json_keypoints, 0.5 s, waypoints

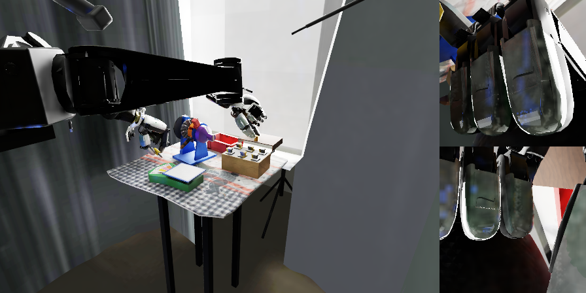R 610 -140 107, -5 8 -100, -100 -4 5, 26, tips 52 99 65, 58 51 72, 21 78 1, 33 77 -15, 45 76 -30. L 407 188 25, -9 -53 -84, 98 -17 0, 16, tips 30 -99 66, 31 -61 74, 12 -85 1, 27 -83 -11, 43 -81 -24. Camera -200 -564 416, 75 55 -37, 59 -81 0
{"right": {"points": [615.9, -149.4, 226.8, 632.5, -138.9, 106.2, 586.5, -140.5, 108.5], "thumb": [52.3, 98.8, 65.3], "index": [58.0, 50.8, 72.1], "middle": [21.4, 78.4, 1.3], "ring": [33.1, 76.6, -14.6], "little": [45.5, 76.0, -30.3]}, "left": {"points": [417.7, 251.8, 125.8, 424.2, 185.3, 24.6, 388.9, 191.5, 24.6], "thumb": [30.2, -99.4, 66.1], "index": [30.8, -61.2, 73.9], "middle": [11.7, -84.8, 1.1], "ring": [27.5, -83.1, -11.3], "little": [43.3, -81.2, -23.8]}}

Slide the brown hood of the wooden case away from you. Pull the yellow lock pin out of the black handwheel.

{"right": {"points": [561.5, -173.2, 197.2, 561.1, -96.3, 100.7, 508.7, -89.7, 123.2], "thumb": [52.2, 100.7, 65.7], "index": [58.1, 49.5, 72.5]}, "left": {"points": [418.1, 253.7, 111.2, 432.6, 186.1, 9.6, 380.6, 195.4, 9.8], "thumb": [30.1, -104.0, 67.3], "index": [30.9, -58.6, 74.9]}}
